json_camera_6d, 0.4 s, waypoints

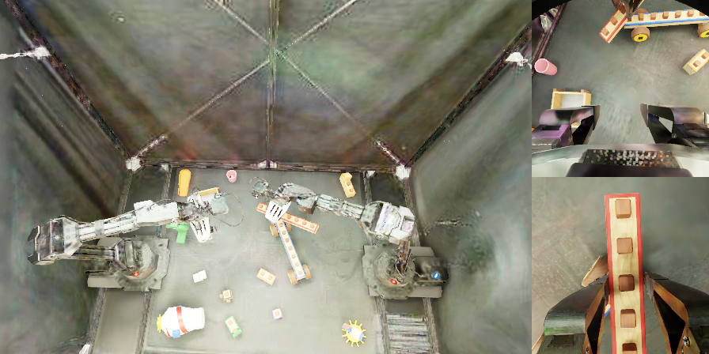R 36 135 1208, -19 39 90, 50 -75 43, 31. L -180 151 1080, 37 23 90, 31 88 -35, 51. Camera 1244, 2 -44 -90
{"right": {"position": [0.036, 0.135, 1.208], "rotation": [-0.848, -0.527, 0.053, 0.496, -0.754, 0.431], "gripper": 0.031}, "left": {"position": [-0.180, 0.151, 1.080], "rotation": [0.874, -0.412, -0.256, 0.313, 0.882, -0.352], "gripper": 0.051}}

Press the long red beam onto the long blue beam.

{"right": {"position": [0.049, 0.167, 1.179], "rotation": [-0.768, -0.633, 0.097, 0.625, -0.708, 0.329], "gripper": 0.000}, "left": {"position": [-0.223, 0.167, 1.045], "rotation": [0.924, -0.348, -0.159, 0.260, 0.876, -0.406], "gripper": 0.052}}
